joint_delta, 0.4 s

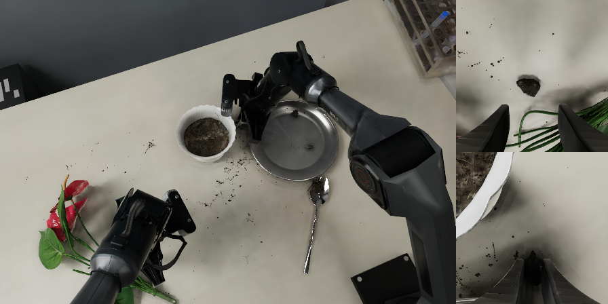R joints 14 140 -109 24 57 -70, 501 -170 13, 14 31 -94, 90 -43 0, 15. L joints -29 114 -76 12 66 40, 302 130 54, 2 28 -96, -99 -13 -5, 41. Camera 155 4 749, 36 -14 -92, -37 -93 0

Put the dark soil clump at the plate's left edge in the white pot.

R527367537423536697485 L500500500500500500501
